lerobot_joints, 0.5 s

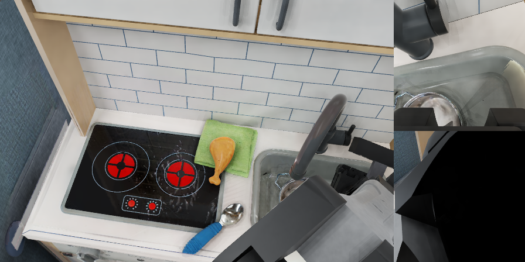R joints -46 138 93 -20 -28 -26, 391 -311 17, 60 6 -80, -17 -96 -20, 21. Camera 95 -108 679, 55 8 -83, 15 -99 0
{"j1.pos": -45.7, "j2.pos": 137.8, "j3.pos": 93.3, "j4.pos": -20.3, "j5.pos": -28.0, "j6.pos": -25.5, "grip.pos": 28}

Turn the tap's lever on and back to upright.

{"j1.pos": -47.6, "j2.pos": 130.3, "j3.pos": 94.4, "j4.pos": -18.0, "j5.pos": -37.1, "j6.pos": -23.3, "grip.pos": 27}
